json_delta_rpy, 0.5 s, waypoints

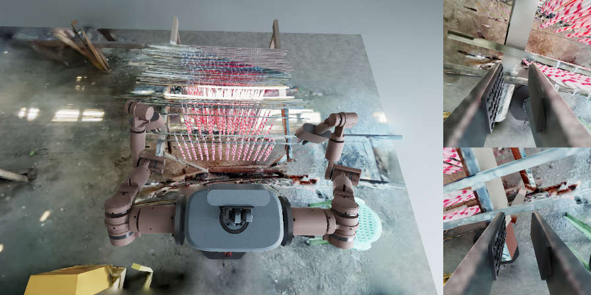R 454 -423 741, 10 8 -99, -26 -96 -10, 24. L 492 396 777, 14 -9 -99, 26 -96 12, 23. Camera -47 51 1908, 36 -1 -93, 1 -100 2

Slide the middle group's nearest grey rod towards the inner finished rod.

{"right": {"position": {"x": 63.7, "y": -35.4, "z": -8.5}, "rotation": {"roll": 11.6, "pitch": -7.1, "yaw": -33.1}, "grip": 0.27}, "left": {"position": {"x": 51.3, "y": 43.5, "z": -13.6}, "rotation": {"roll": -11.1, "pitch": -7.2, "yaw": 32.5}, "grip": 0.26}}
